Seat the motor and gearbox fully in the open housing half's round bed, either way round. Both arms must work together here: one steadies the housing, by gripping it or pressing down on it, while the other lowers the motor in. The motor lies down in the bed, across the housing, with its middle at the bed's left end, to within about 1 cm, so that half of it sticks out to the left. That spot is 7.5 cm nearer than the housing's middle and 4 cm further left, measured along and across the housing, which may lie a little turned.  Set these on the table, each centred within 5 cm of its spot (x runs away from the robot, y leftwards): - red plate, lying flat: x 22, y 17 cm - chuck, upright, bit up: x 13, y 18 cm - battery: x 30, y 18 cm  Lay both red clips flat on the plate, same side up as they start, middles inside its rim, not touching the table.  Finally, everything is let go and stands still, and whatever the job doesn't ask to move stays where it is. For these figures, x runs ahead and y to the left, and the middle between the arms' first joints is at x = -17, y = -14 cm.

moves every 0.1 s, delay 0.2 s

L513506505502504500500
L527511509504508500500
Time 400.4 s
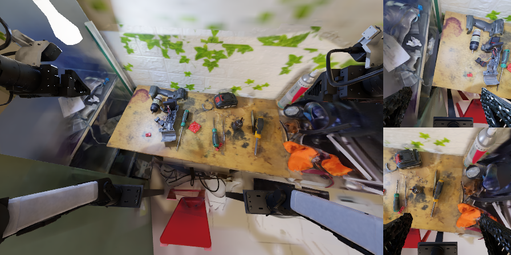C563 R589568309502590543600501493094 L411567318501589545600500497094

L530512511505509500500
L533507513508509500500
L532503516511508500500
L537505517512510499500
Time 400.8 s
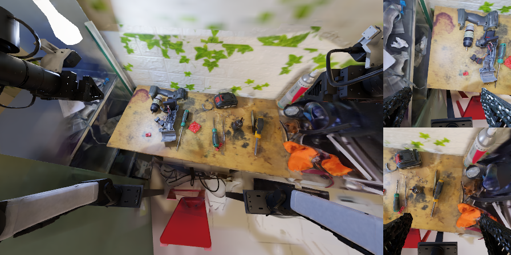C563 R589568309502590543600501493094 L420574320507590543599499488094

L526501514510507499500
L526501516511506499500
L530501518511507498500
L538506518511510498500
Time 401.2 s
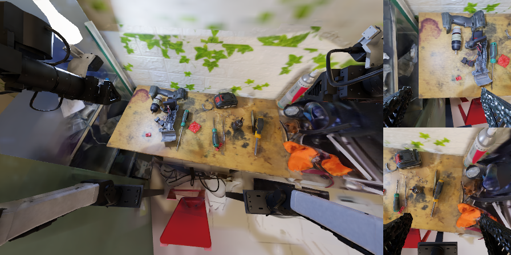C563 R589568309502590543600501493094 L430578323512588546597499478094

L529502515510508498500
L528502517510507498500
L531503519511508497500
L539507520510510497500
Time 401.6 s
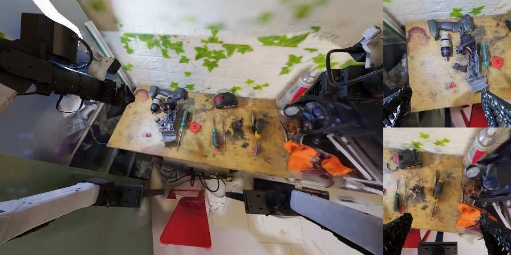C563 R589568309502590543600501493094 L440582326518585549595499468094

L531506517508508498500
L532506520508508497500
L534509520509509496500
L541512521509511496500
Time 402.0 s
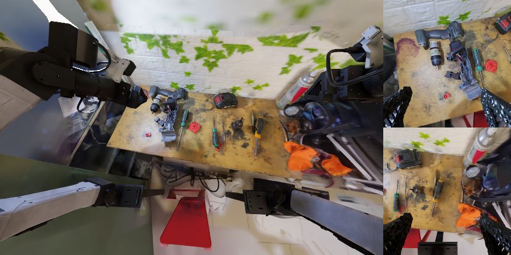C563 R589568309502590543600501493094 L450585330524582552591499458094

L534508517507509496500
L536506518508510496500
L539506519509511495500
L546511518509514494500
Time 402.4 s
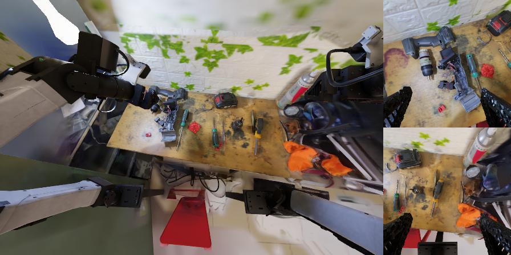C563 R589568309502590543600501493094 L459590334530580553587500451094

L537509515507512495500
L538507515507513495500
L541505516508514494500
L548508517509516494500
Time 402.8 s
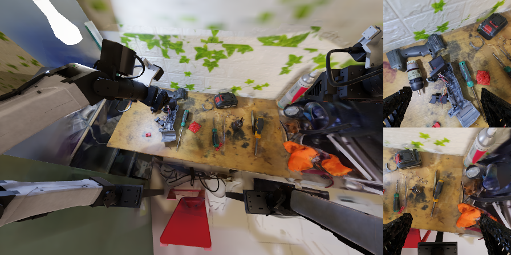C563 R589568309502590543600501493094 L468595337537577552582499443094

L540505513508513495500
L540503514508513494500
L542503515509514493500
L549506517509516492500
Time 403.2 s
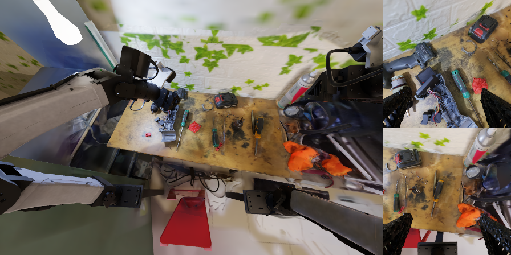C563 R589568309502590543600501493094 L479600341544574550576499435094

L541501514508514493500
L543497515509514492500
L546491518510514491500
L554492521511516490500
